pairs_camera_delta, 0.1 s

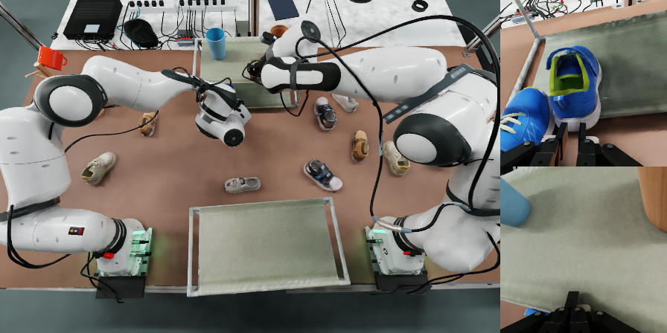R 11 -377 921, -45 -2 89, 89 3 45, 0. L -108 -266 1053, -14 -49 86, 98 7 20, 16. Camera 932, -1 -35 -94

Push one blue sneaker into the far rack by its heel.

R: position x=-2 y=+7 z=+11 rotation rx=-1.1 ry=+0.0 rz=-0.6 | L: position x=-8 y=-19 z=+6 rotation rx=+0.5 ry=-9.3 rz=+2.0
